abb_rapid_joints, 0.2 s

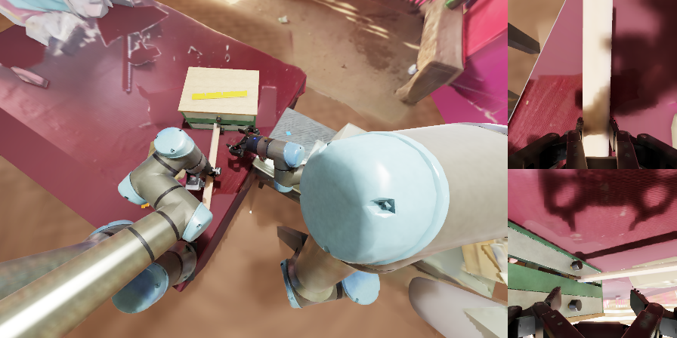R joints 97 -59 132 -214 -49 -27, 506 71 108, 49 73 -48, -82 57 2, 87. L joints 49 -97 138 -131 -91 -36, 343 177 67, 0 0 -100, 7 100 0, 34. Camera 180 -2 680, 30 -3 -95, -3 -100 2
T_ROB_R: MoveAbsJ [96.5,-58.9,132.5,-214.2,-48.8,-26.7], vmax, fine, tool0;
T_ROB_R: g_MoveTo 87.2;
T_ROB_L: MoveAbsJ [49.0,-97.5,138.3,-131.4,-90.5,-36.2], vmax, fine, tool0;
T_ROB_L: g_MoveTo 33.9;

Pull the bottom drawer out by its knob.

T_ROB_R: MoveAbsJ [95.9,-58.3,132.7,-215.6,-47.9,-27.9], vmax, fine, tool0;
T_ROB_R: g_MoveTo 87.1;
T_ROB_L: MoveAbsJ [49.0,-97.4,138.3,-131.4,-90.5,-36.2], vmax, fine, tool0;
T_ROB_L: g_MoveTo 0.0;
